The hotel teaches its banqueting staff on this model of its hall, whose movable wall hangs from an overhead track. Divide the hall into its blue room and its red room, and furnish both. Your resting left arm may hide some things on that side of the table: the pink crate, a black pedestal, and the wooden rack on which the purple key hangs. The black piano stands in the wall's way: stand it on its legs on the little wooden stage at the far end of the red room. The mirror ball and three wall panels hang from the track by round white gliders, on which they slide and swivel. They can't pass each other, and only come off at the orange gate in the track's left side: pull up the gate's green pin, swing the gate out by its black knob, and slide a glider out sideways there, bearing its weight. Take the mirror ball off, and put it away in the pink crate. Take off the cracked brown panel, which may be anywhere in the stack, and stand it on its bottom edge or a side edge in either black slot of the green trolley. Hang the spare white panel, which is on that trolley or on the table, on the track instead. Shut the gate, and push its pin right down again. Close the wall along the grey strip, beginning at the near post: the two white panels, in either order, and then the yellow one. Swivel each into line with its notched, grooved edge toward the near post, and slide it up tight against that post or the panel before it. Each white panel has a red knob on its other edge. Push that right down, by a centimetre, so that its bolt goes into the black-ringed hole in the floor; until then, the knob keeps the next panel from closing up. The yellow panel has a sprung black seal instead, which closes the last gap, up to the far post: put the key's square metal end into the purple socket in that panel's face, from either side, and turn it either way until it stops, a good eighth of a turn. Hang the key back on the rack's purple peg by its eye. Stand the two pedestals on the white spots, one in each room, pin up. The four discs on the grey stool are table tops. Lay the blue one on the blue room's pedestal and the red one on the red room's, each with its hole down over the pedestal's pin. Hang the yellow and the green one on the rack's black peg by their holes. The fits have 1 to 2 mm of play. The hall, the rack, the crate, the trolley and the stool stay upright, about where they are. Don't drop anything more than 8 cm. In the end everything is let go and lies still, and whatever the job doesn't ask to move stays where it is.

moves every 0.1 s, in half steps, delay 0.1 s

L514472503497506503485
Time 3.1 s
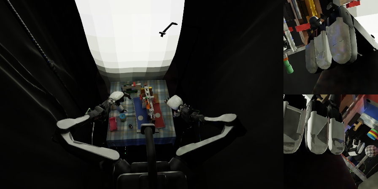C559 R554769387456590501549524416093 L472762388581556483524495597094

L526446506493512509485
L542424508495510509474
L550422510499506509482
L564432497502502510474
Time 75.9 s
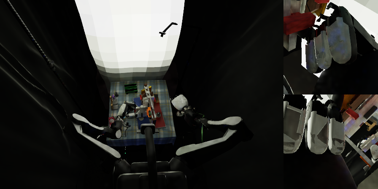C559 R560757384457589516538533414083 L492754375597488522478501598011

hold
hold
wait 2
L512498504502496499492
L524498505504494498492
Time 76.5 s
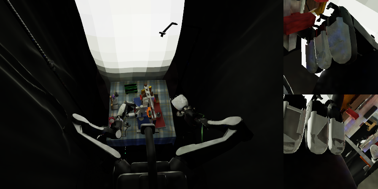C559 R560757384457589516538533414083 L492754375597488523477500597011

L541496505
L550496505
L548494506
L542492506
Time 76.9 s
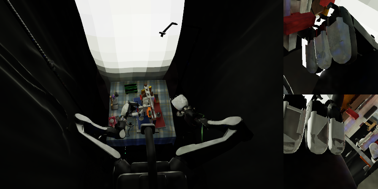C559 R560757384457589516538533414083 L498754376596488525475499597011

L534494503
L528496504
L523498503
L521500504
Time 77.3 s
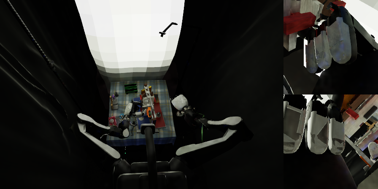C559 R560757384457589516538533414083 L504753377596487525475499597011

L522500502
L522498500
L514498498
L510498494
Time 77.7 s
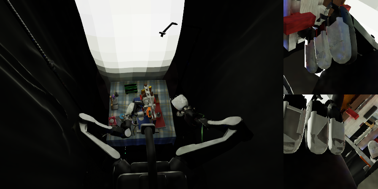C559 R560757384457589516538533414083 L507753377596487525475500597011

L509500490
L509502485
L508502488
L507502491
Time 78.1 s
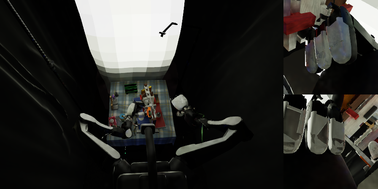C559 R560757384457589516538533414083 L508753377596487525474499597011

L504502494
L503502497
L503502497
L501502497
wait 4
L501500491
L502500484502500504492
L504498488
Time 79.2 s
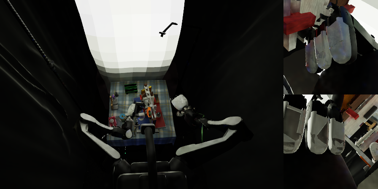C559 R560757384457589516538533414083 L508753375596487525475498597011

L504498488
L504500488
L504500488
L504500488
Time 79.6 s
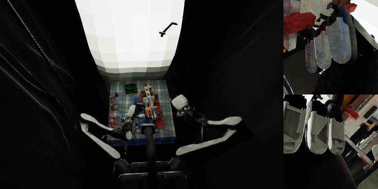C559 R560757384457589516538533414083 L509753373596488525475498597011

L505500485501500497492
L504500488
L503500492
hold
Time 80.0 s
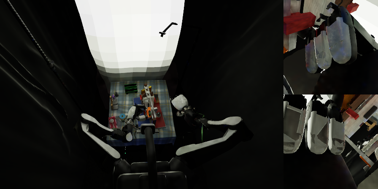C559 R560757384457589516538533414083 L509753371596487525475497597011

hold
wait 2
L503500486498506501492
L505500470498512501492
L506500463500512500492
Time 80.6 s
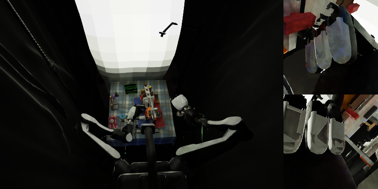C559 R560757384457589516538533414083 L509753369597488523477498597011

L504502468500508500492
L503502475
L502502484
L503500486
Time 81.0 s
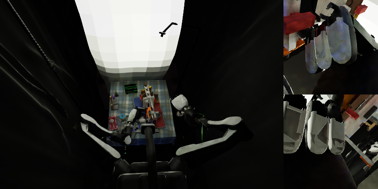C559 R560757384457589516538533414083 L511753364598488518482497598011

L503500486
L504498483
L504498483
L504500483
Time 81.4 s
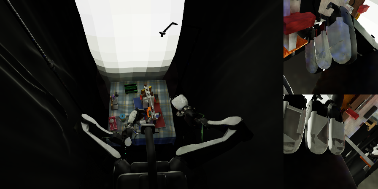C559 R560757384457589516538533414083 L511753361598488518482497598011

L502500490
L500500496499502498520
L500500500499502498520
L498500501500500500515
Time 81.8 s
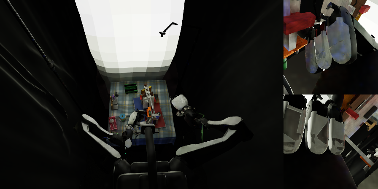C559 R560757384457589516538533414083 L512753359598487517482498598013

L497504503499498503510
L499502503498500501507
L498500501500500500505
L498502501500500500505
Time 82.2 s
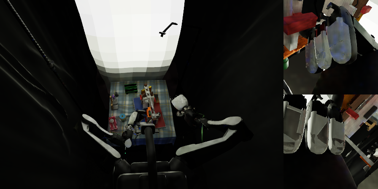C559 R560757384457589516538533414083 L512753359598487517483498599021

L498502501500500500505
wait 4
R488504503494502511500 L480498498
R476508506489504520500 L457494496
R468510511485506526496 L436500497500498506500
R462510512482506529500 L427504496500500511500
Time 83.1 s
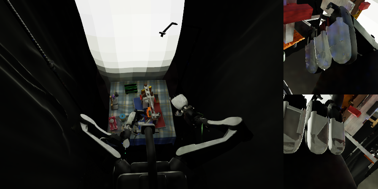C559 R557758385450586512533532411083 L508752358598485516484498599022

R459510515480506530492 L442516511498504522500
R459510515480506530494 L461528525498508536500
R459510515478506531491 L477534533497510538500
R459510515478506531493 L487530536498512538500
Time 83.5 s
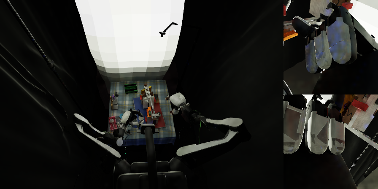C559 R550759387433574504523526406079 L499756359599501512488499599022

R457510516480506530491 L481530538498510536500
R457510516480506530493 L476530540498510536500
R454510515480506530491 L472526536498508531500
R459508515481506527494 L476518530498506522500
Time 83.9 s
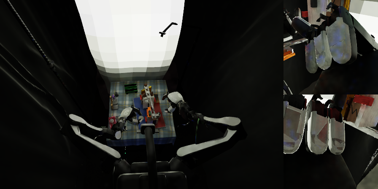C559 R542760390419559498514516402069 L496763365597526504496500600022

R472506510486504519500 L484510520499504513500
R477506507489502515494 L493504509500502506500
R477504507489502515494 L497500503
R478504509491504515495
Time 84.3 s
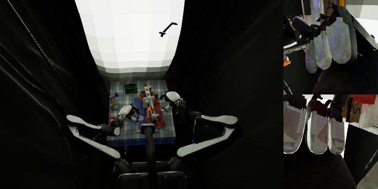C559 R536761391412547495509508401063 L494765368594534501499500600022

R480504508492504512500
R484502504493502509500
R484502504493500509500
R485502506493502509500
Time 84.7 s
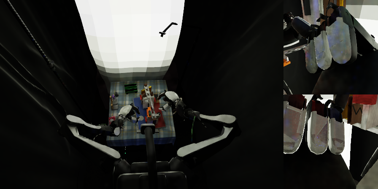C559 R533762393408539495507503400060 L494765368594534501499500600022

R485502506493502509500
R488502503495502509500
R493502503
hold
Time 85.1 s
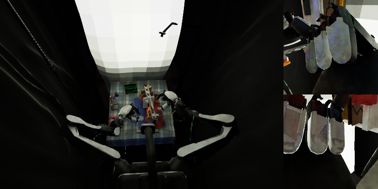C559 R531762393406534494506500400060 L494765368594534501499500600022

hold
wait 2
R497482508500500511484
R494464516500500520484
R492454523501502523473
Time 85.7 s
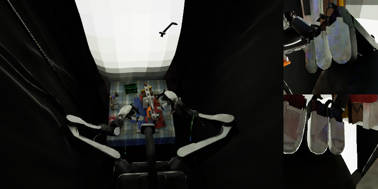C559 R530760394404529494506499400052 L493765368594534501499500600022

R488450524501502528481
R478470514501500519487
R469490504503500507495
R471500497
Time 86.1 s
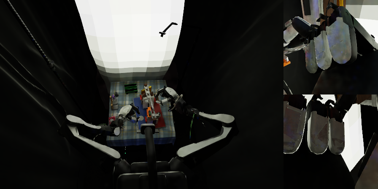C559 R528752398401515496504500400029 L493765368594534501499500600022

R470500495
R472500495
R474500494
R478502490498502501493
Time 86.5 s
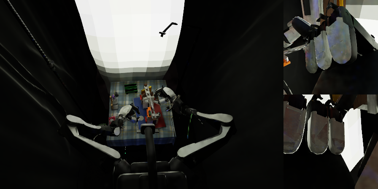C559 R523753398401514496504500400028 L493765368594534501499500600022

R484500487498506501493
R486498486499504503495
R483496490499502503494
R483500496500500500495
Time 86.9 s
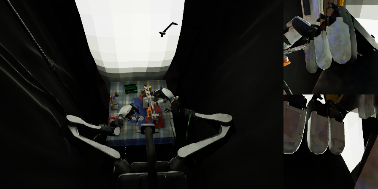C559 R521753396401514499501500400022 L493765368594534501499500600022

R481498495
R485498495501498502484
R490498496501498502484
R491500495501498502492
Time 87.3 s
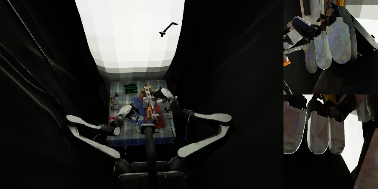C559 R519753397401515500500500400011 L493765368594534501499500600022

R494500496501498502493
R494500496500498500493
R494500496500498500493
R494498496
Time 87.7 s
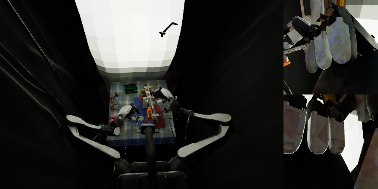C559 R519753397401514500500500400011 L493765368594534501499500600022

R494498496
R494498496
R494498496
R495498498
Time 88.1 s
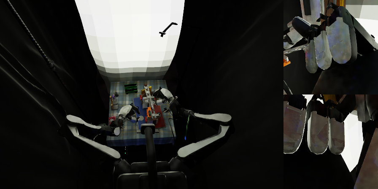C559 R519753397401515500500500400011 L493765368594534501499500600022

R497498497
R497498497
R497498497
R497498497
R497498497
R497498497
R497500499
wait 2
R504500483500490500493
R509500466500480500493
R515502453499478498493
R517502452501478497493
